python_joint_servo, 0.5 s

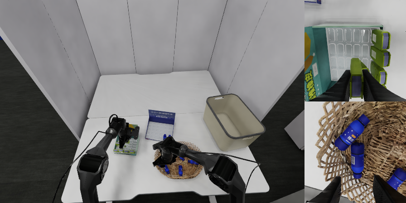R joints 46 114 -82 -1 65 28, 260 -31 105, -2 0 -100, 35 -94 -1, 40. L joints -13 114 -90 0 63 85, 416 205 132, 13 -3 -99, -97 18 -13, 15. Camera -90 43 994, 70 -1 -72, -5 -100 -3
right.servo_j([0.800, 1.991, -1.430, -0.013, 1.136, 0.487])
right.gripper.move(0.040)
left.servo_j([-0.227, 1.995, -1.571, 0.006, 1.094, 1.478])
left.gripper.move(0.015)

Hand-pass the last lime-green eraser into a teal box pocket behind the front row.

right.servo_j([0.800, 1.988, -1.429, -0.028, 1.115, 0.486])
left.servo_j([-0.228, 1.989, -1.548, 0.006, 1.078, 1.466])
left.gripper.move(0.000)
